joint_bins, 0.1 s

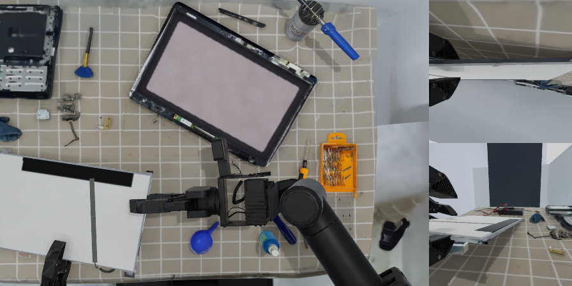R joints 7 -22 29 -99 -83 59 11, 177 115 88, -6 97 -23, 2 -23 -97, 51. L joints 61 22 -1 -87 107 13 -60, 77 291 41, 97 -16 -16, 19 16 97, 25. Camera 296 4 870, 1 -6 -100, 0 -100 6

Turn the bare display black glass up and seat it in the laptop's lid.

128 128 128 128 128 128 128 118 131 129 129 125 129 128 129 16
